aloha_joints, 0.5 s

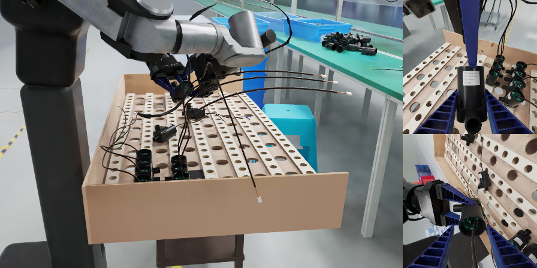R joints -60 -36 44 -58 -115 91 -96, 333 -27 266, -40 74 -55, 27 -48 -84, 57. L joints -22 61 -54 -125 30 17 77, 315 9 240, 42 -80 -43, -89 -46 0, 46. Camera 240 -1157 558, 11 92 -37, 99 -12 0
[-0.379, 1.069, -0.937, -2.190, 0.530, 0.290, 1.342, 0.44, -1.054, -0.625, 0.762, -1.018, -2.012, 1.586, -1.682, 0.55]

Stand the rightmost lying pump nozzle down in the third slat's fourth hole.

[-0.379, 1.069, -0.937, -2.191, 0.531, 0.290, 1.341, 0.00, -1.042, -0.606, 0.770, -1.016, -2.000, 1.568, -1.683, 0.00]
